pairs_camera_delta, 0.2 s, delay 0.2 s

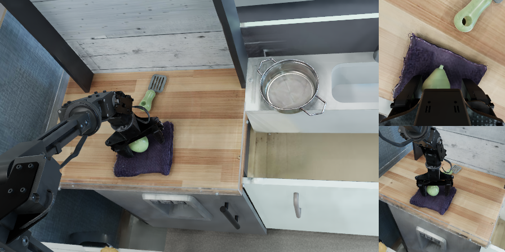R -84 32 773, 27 42 87, 90 -43 -8, 56. Camera 686, -27 -41 -87

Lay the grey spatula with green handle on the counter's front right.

position x=-12 y=-30 z=-32 rotation rx=+0.8 ry=+2.0 rz=+4.3 grip=-13
